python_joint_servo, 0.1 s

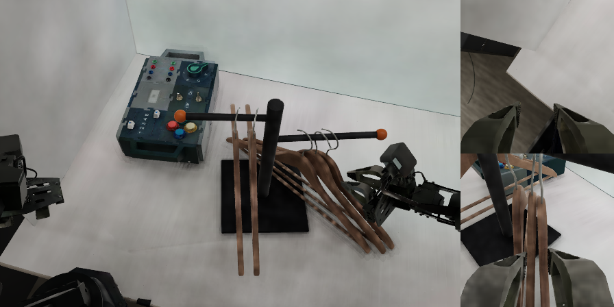R joints -13 7 54 -87 -52 33, 342 -188 162, 49 70 -52, 82 -58 0, 21. L joints 31 -29 60 -163 -48 170, 153 440 183, 5 30 -95, 50 -83 -24, 39. Camera -88 5 835, 56 8 -82, 14 -99 0
right.servo_j([-0.229, 0.118, 0.935, -1.515, -0.914, 0.583])
right.gripper.move(0.021)
left.servo_j([0.544, -0.498, 1.041, -2.839, -0.845, 2.973])
left.gripper.move(0.039)

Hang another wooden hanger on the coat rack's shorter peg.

right.servo_j([-0.229, 0.167, 0.886, -1.533, -0.933, 0.586])
left.gripper.move(0.040)
